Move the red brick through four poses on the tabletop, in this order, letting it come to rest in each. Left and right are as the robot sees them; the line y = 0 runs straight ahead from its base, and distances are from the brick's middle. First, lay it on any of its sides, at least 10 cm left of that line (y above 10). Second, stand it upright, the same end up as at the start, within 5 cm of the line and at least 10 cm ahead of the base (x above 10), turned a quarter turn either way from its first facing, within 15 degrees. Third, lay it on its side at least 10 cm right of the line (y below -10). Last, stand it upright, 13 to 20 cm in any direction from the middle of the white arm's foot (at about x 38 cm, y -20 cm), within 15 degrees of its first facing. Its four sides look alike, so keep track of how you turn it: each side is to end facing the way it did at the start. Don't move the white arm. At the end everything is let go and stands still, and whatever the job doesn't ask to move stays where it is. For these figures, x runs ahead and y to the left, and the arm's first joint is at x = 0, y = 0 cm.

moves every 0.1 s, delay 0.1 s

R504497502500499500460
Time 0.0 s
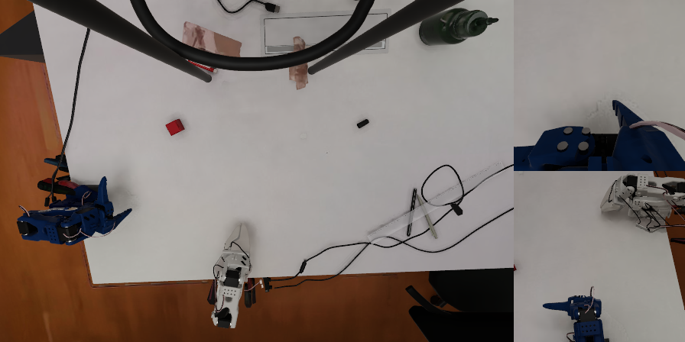C605 R417681181544590502493505400114

R506495505501497501460
R515493509501495502460
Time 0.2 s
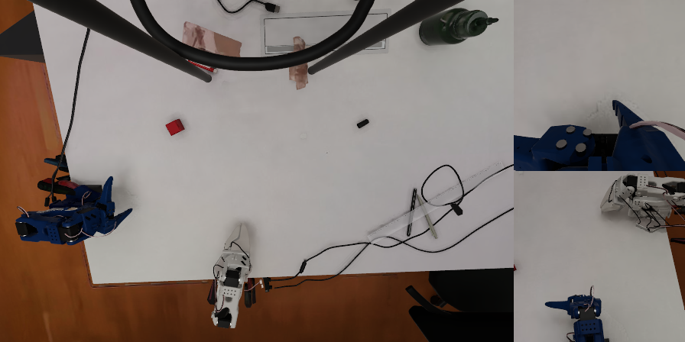C605 R418681181543590502493505400094

R523493514501492502470
R527494519501491502482
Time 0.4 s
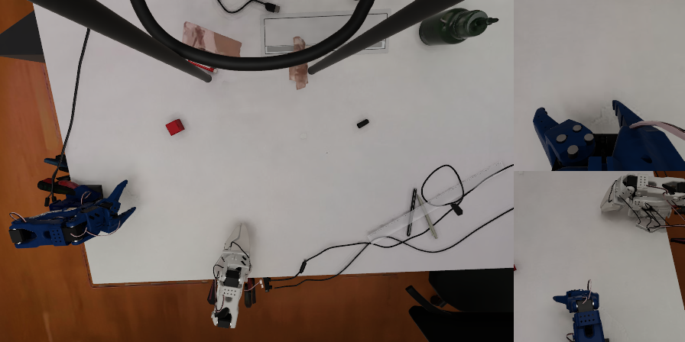C605 R423680184541591505499506400063

R528495522501490501492
R521496517500492501500
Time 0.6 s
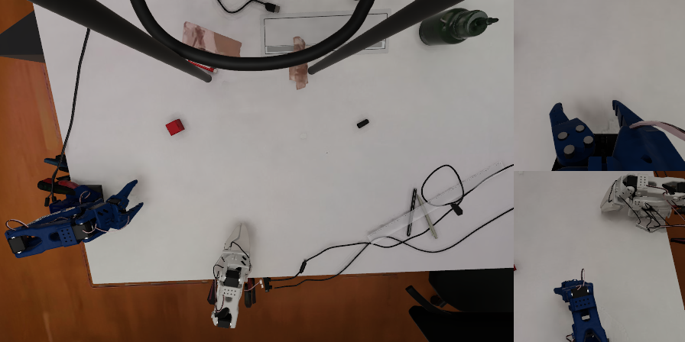C605 R428679188539592508506506400055

R519497520500492501500
R523497527501490500500
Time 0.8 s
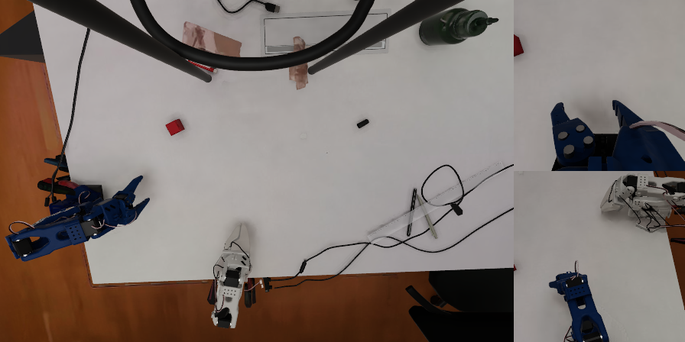C605 R431678190538592509510506401055

R524497527500491500500
R521498529500491501500
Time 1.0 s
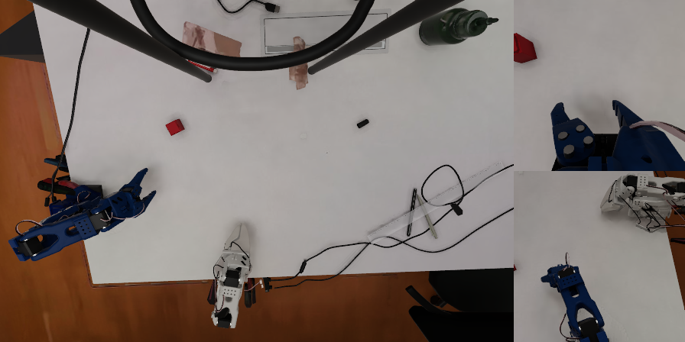C605 R437678197536592512518506402055

R518499533500490501500
R517500533500490501500
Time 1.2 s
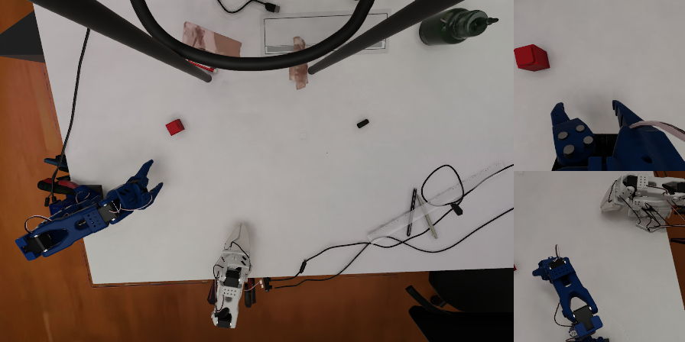C605 R440678202536592515523506403055

R510500519500495501500
R508500520500495501500
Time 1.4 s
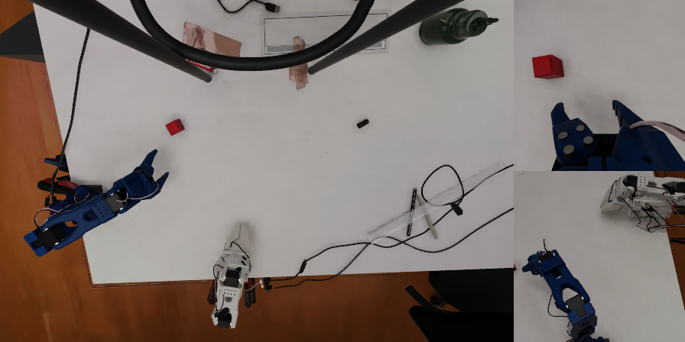C605 R444677208534592517529507405055

R509501529499492502500
R509501531500492502500
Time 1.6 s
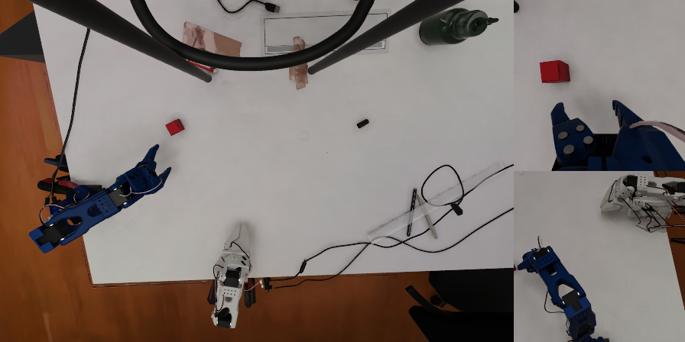C605 R446678213532593518535506406055

R507500520500496500500
R504501516500496501500
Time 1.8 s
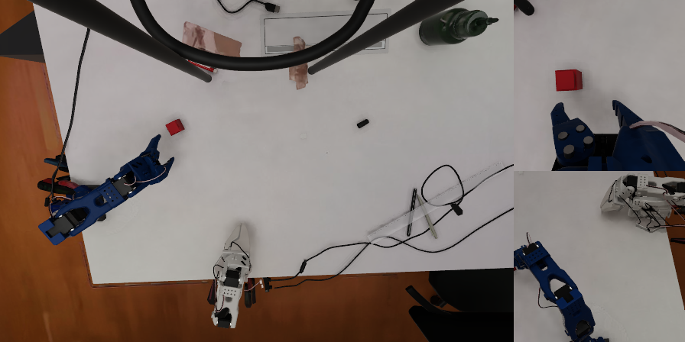C605 R448678218531593519538507408055

R502502517500496501500
R502501517500497501500
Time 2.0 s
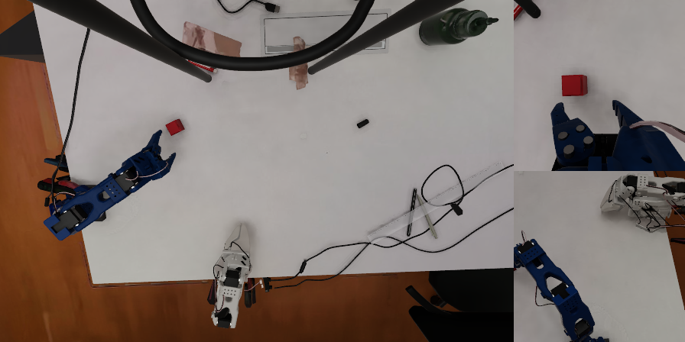C605 R448678220530593520539507408055

R502501513499497501500
R501501511
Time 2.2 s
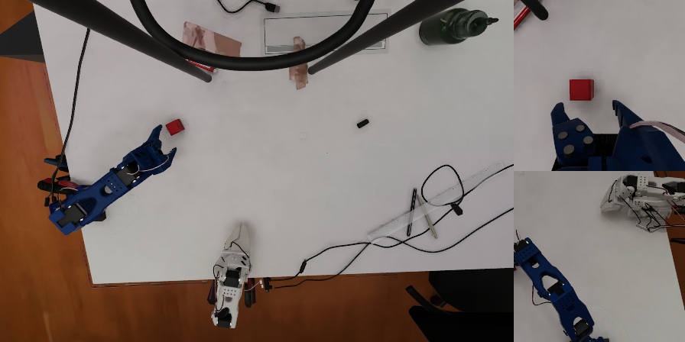C605 R449678223529594520541507409055

R500501510500498501500
R499501507
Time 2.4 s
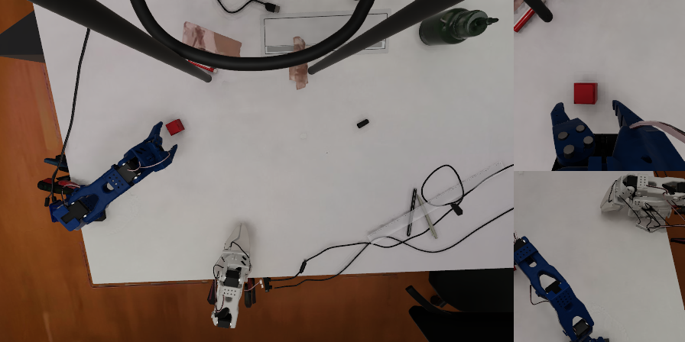C605 R449678225528594520542507410055

R500501507500498500500
R500502508
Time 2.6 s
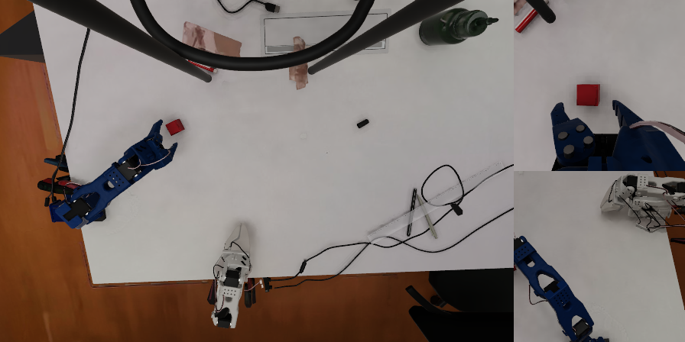C605 R450678226528594521543507410055

R500501509499498501500
R499501507
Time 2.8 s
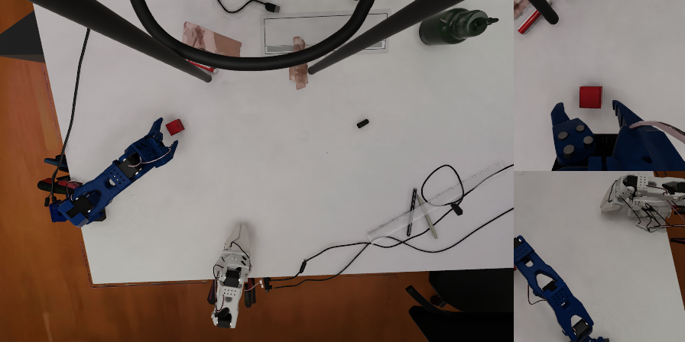C605 R450678227527594520544507410055

R499501505
R499501503
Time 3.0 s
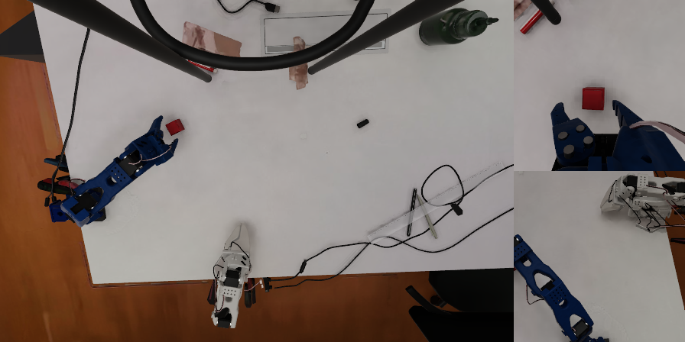C605 R450678228527594521544507411055

R499501502
R498502502
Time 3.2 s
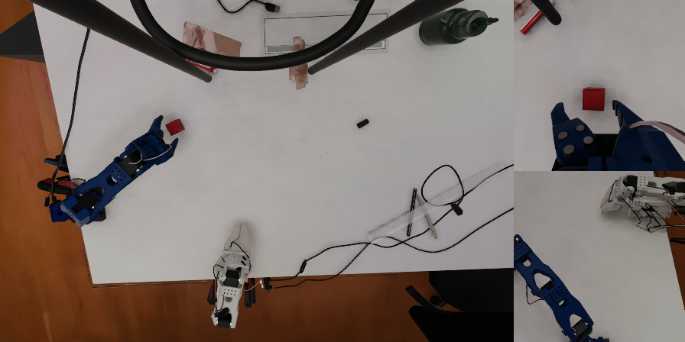C605 R450678228527594521544507411055

R498502501
R498502502
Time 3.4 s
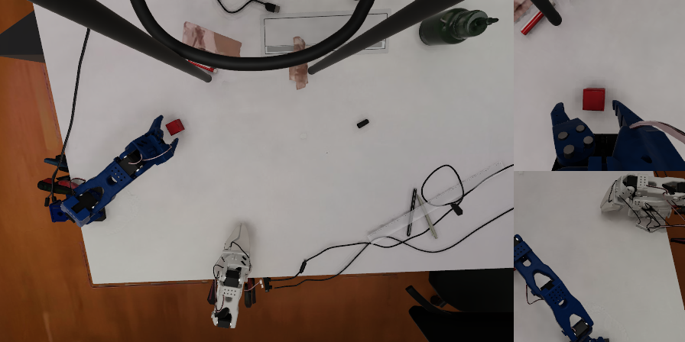C605 R450678228527594521544507411055

hold
hold
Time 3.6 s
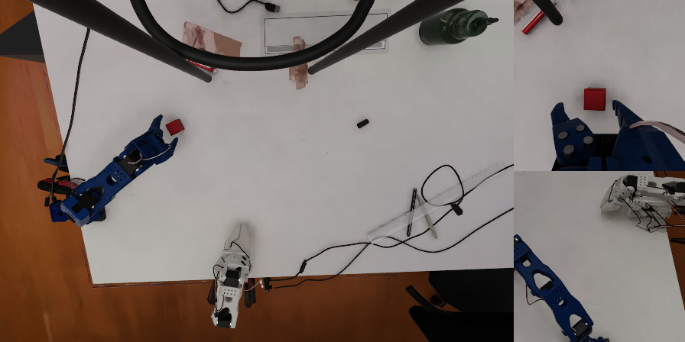C605 R450678228527594521545507411055

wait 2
R499507500499500501500
R499513501499500502500
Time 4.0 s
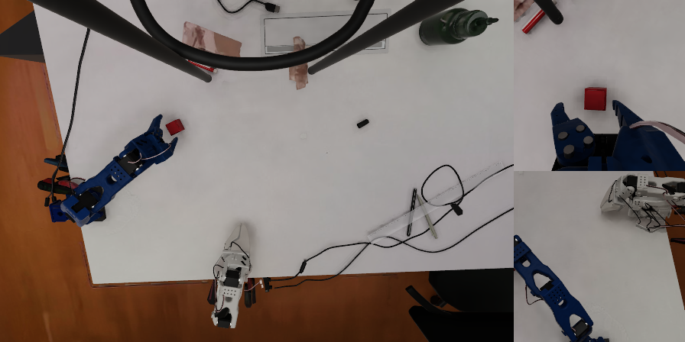C605 R450678229527594521545507411055

R499510500
R499509500499501502500
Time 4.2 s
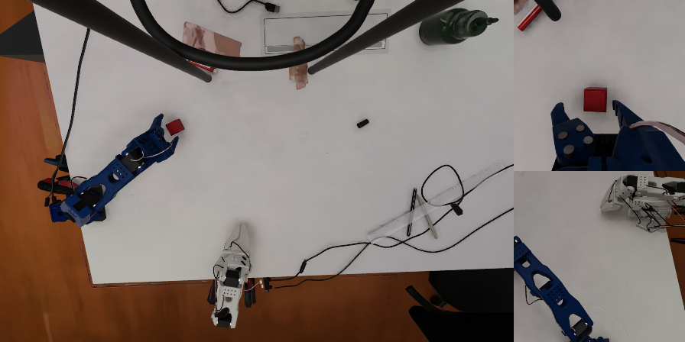C605 R449681229525595520544507411055

R500509501
R500509501
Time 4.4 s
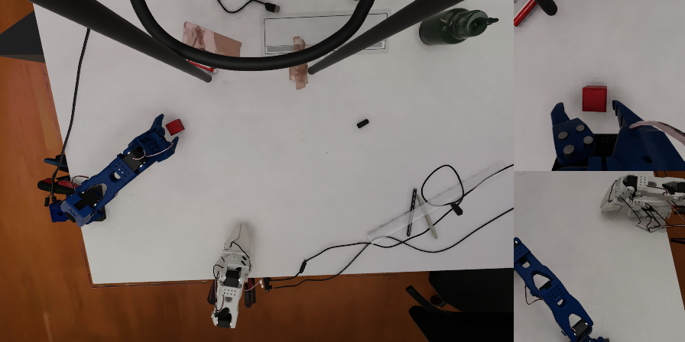C605 R449683228523595518544507410055

R501506501500500500500
R500508499
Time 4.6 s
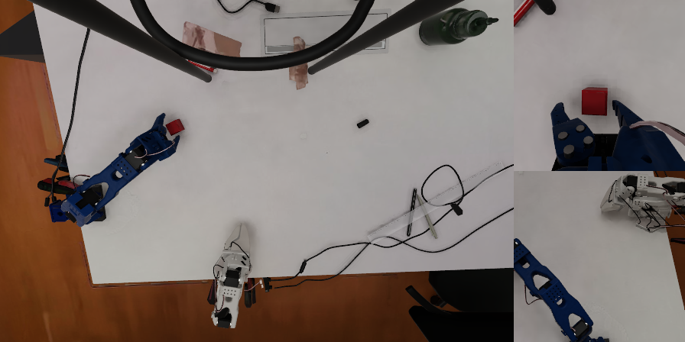C605 R449685229524595519544507410055

R500508500499500501500
R501506500499500501500
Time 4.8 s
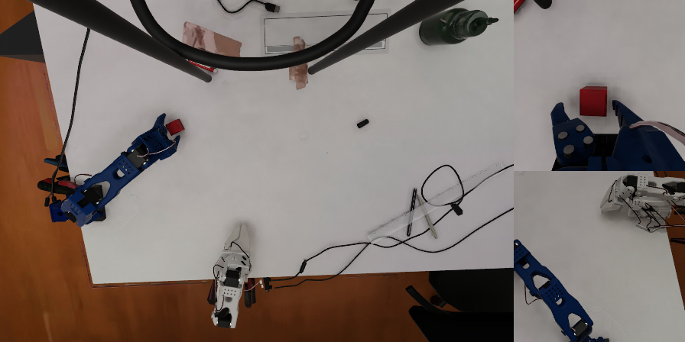C605 R449687228522596517543506410055

R501504500
R502500501
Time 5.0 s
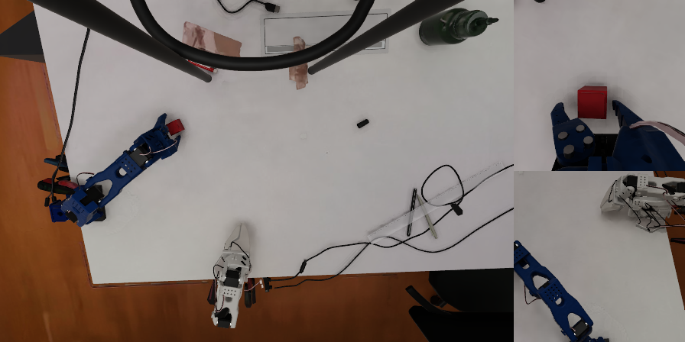C605 R449688228521596517543506410055

hold
hold
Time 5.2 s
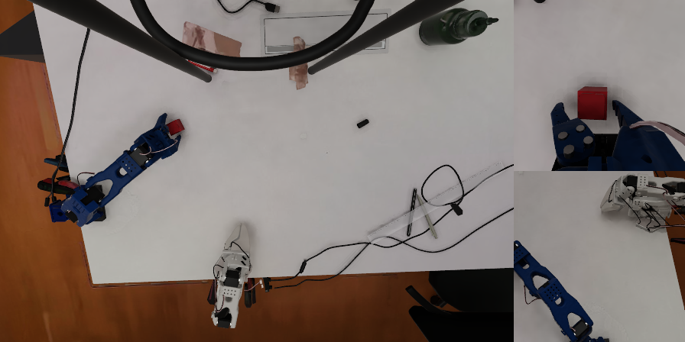C605 R449689228521596517543506410055

R501498501
R501498501
hold
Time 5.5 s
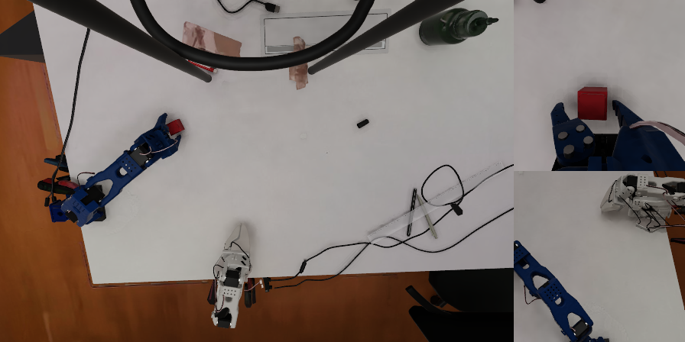C605 R449689229521596517543506410055

hold
R498499503500500500460
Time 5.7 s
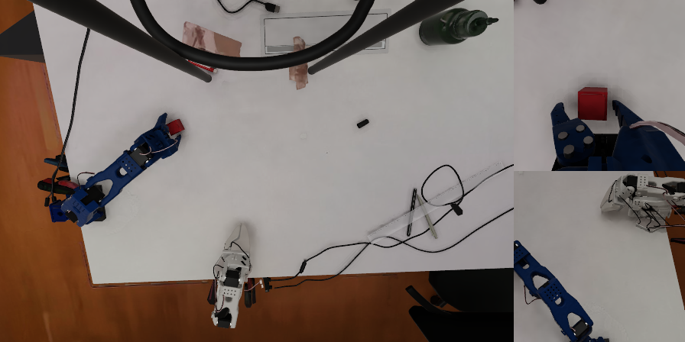C605 R449688229522596517543506410055

R497499505500500501460
R497501503500500501460
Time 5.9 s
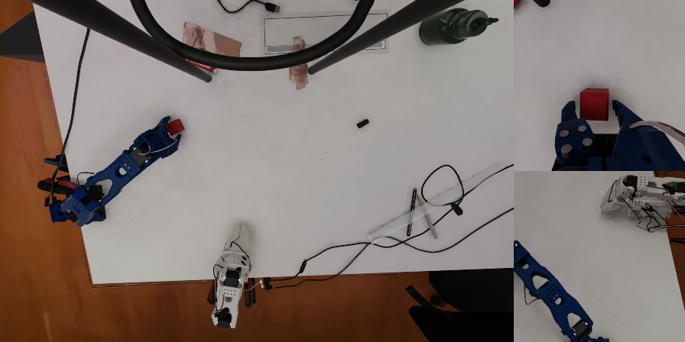C605 R449688230522596518544507410031

R498501500500500501470
R498493500501502501470
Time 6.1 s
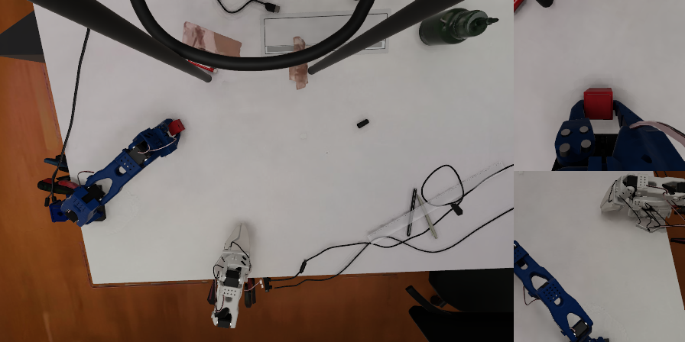C605 R449688230522596518543507410031

R499486500502505500470
R500483500505510499490
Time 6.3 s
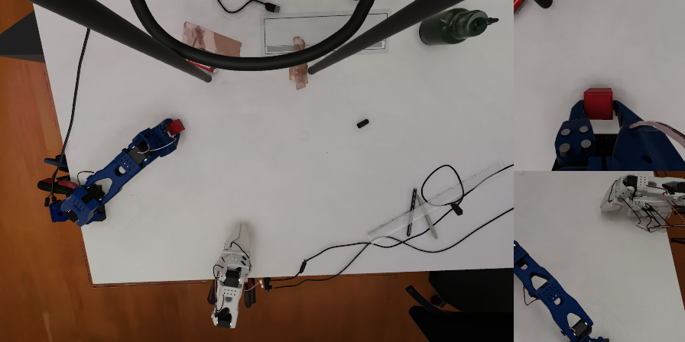C605 R449687230522596518541508409031

R500484500507514499490
R500489500507515500490
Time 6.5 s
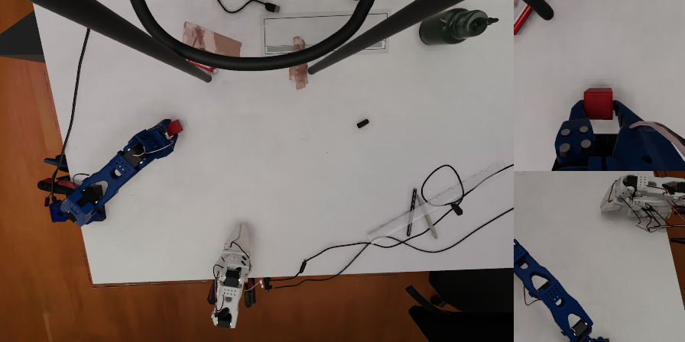C605 R449683230524595520532511406031

R500491500508515499490
R501494497508515499490
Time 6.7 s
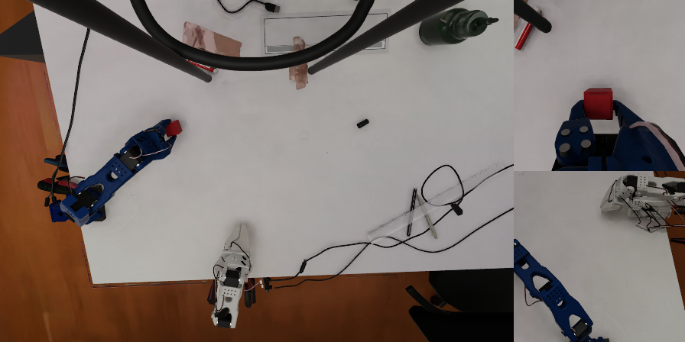C605 R449680230528593523518518403031

R503496493508516500490
R502499494508516500490
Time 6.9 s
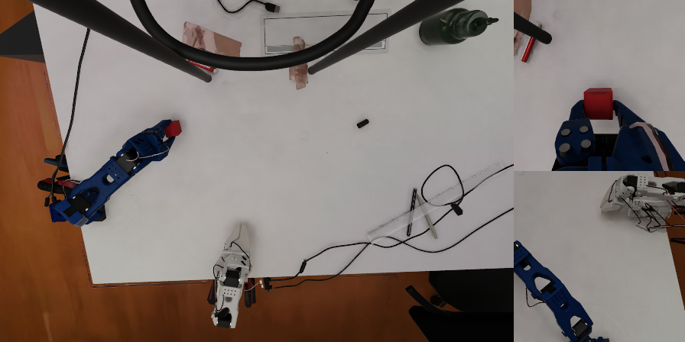C605 R449680230531592525508524403031

R501499497509515500490
R501499496509515501490
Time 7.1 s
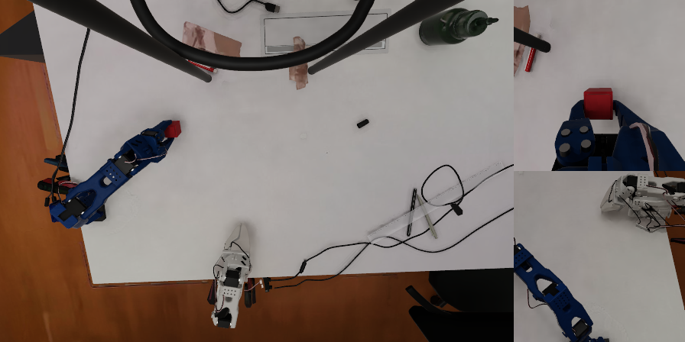C605 R449680230534590527500529404031

R501499496509515501490
R500499496509514501490
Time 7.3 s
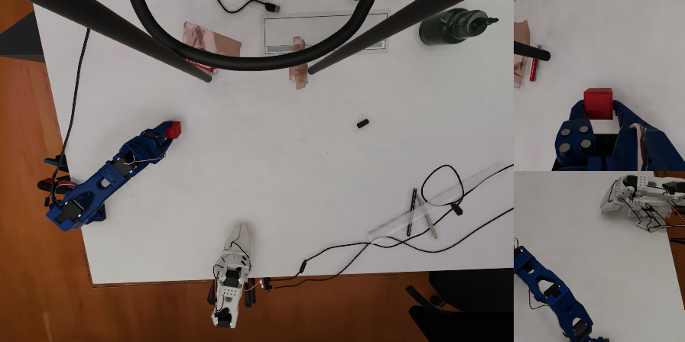C605 R450679230536588530489536407031

R500499496509514501490
R500499496510514501490
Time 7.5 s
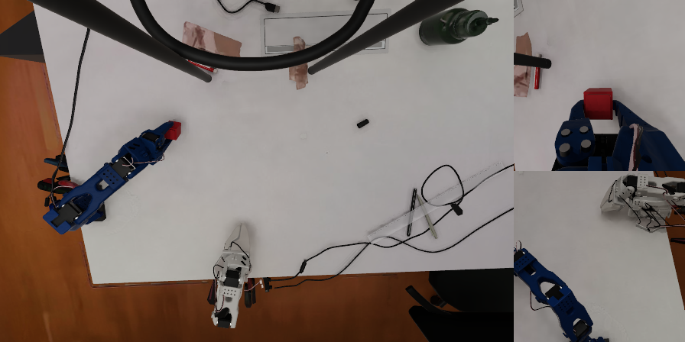C605 R450679229540586532477543413031

R500499495510514501490
R500499495510514501490
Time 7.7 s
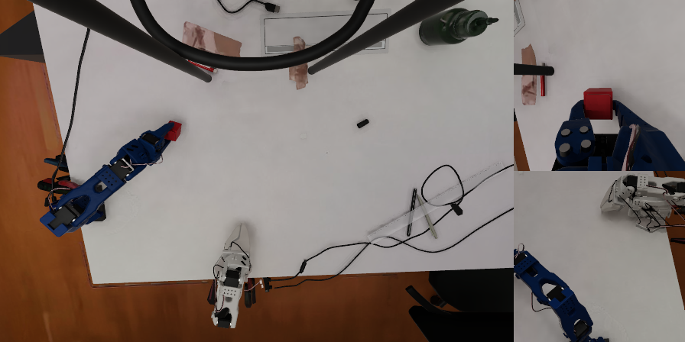C605 R449679229543584534468549419031

R500499496510513501490
R499500495510513502490
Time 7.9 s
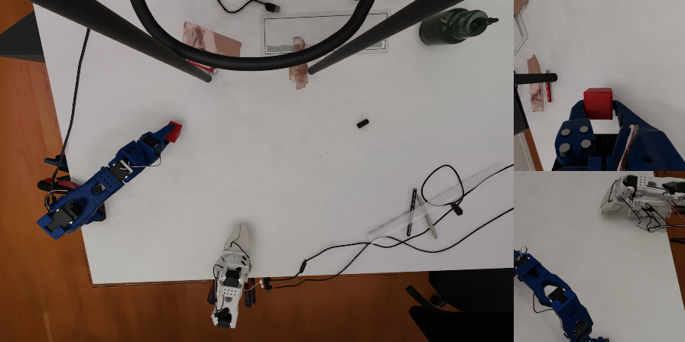C605 R450679228545582536462554425031

R500499495511514502490
R500499495511513502490
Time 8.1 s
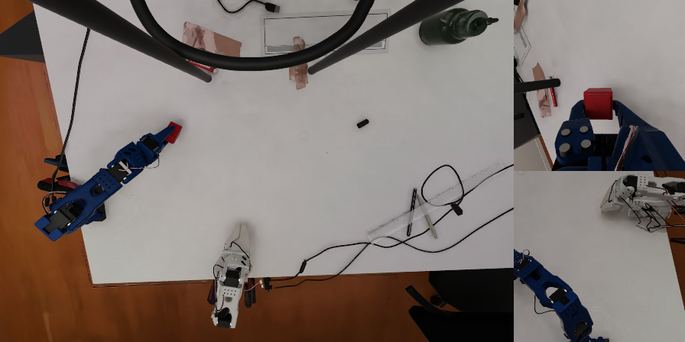C605 R449679228548579538452560436031

R499499496511512501490
R499499495511512502490
